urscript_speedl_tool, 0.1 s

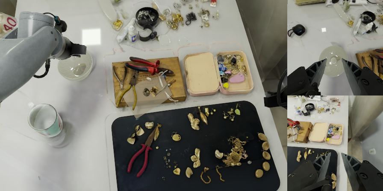R 361 696 338, -12 83 55, 98 1 20, 28. L -232 742 498, 5 90 42, 99 -1 -10, 41. Camera 830, 0 90 43, 100 0 0

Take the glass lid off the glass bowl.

speedl(in_tool([0.000, 0.000, 0.000, 0.00, 0.00, 0.00]), a=5) # right
rq_move(169) # right
speedl(in_tool([-0.009, -0.001, 0.029, 0.00, 0.00, 0.00]), a=5) # left
rq_move(132) # left
